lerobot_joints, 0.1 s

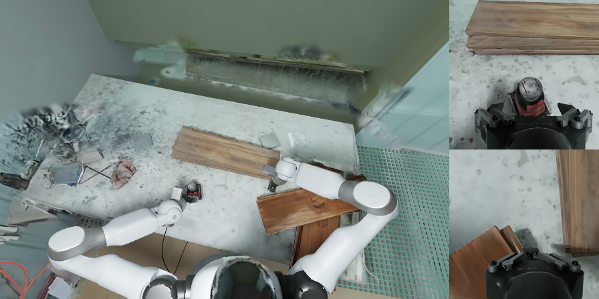R joints -125 -51 64 103 74 -41 -28, 442 -222 159, 4 9 -100, 93 -36 0, 0. L joints 148 19 -81 -127 -112 16 -43, 442 206 147, 55 -16 -82, -27 -96 0, 97. Camera 55 40 1355, 47 -2 -88, -3 -100 1
{"right_j1.pos": -125.2, "right_j2.pos": -50.7, "right_j3.pos": 63.7, "right_j4.pos": 102.7, "right_j5.pos": 73.6, "right_j6.pos": -41.4, "right_j7.pos": -28.2, "right_grip.pos": 0, "left_j1.pos": 148.3, "left_j2.pos": 19.3, "left_j3.pos": -81.3, "left_j4.pos": -127.5, "left_j5.pos": -111.8, "left_j6.pos": 16.5, "left_j7.pos": -42.9, "left_grip.pos": 95}

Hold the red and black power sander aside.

{"right_j1.pos": -124.2, "right_j2.pos": -52.4, "right_j3.pos": 61.0, "right_j4.pos": 102.4, "right_j5.pos": 75.5, "right_j6.pos": -39.5, "right_j7.pos": -27.5, "right_grip.pos": 0, "left_j1.pos": 148.3, "left_j2.pos": 19.3, "left_j3.pos": -81.3, "left_j4.pos": -127.4, "left_j5.pos": -111.8, "left_j6.pos": 16.5, "left_j7.pos": -42.9, "left_grip.pos": 94}
